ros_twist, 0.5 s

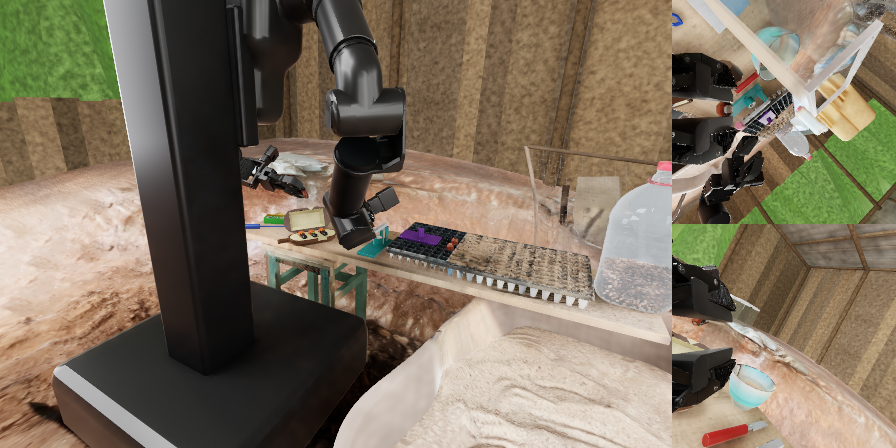R 240 -138 171, 85 53 4, 27 -38 -88, 32. L 290 71 155, 13 -97 -20, -67 -24 70, 18. Camera -701 -649 447, 82 48 -32, 51 -86 0

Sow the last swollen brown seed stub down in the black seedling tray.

right_twist: {linear: {x: -0.008, y: 0.114, z: 0.027}, angular: {x: 0.42, y: -0.19, z: 0.01}}
right_gripper: {position: 0.032}
left_twist: {linear: {x: -0.015, y: -0.061, z: 0.031}, angular: {x: -0.38, y: 0.24, z: 0.10}}
left_gripper: {position: 0.000}
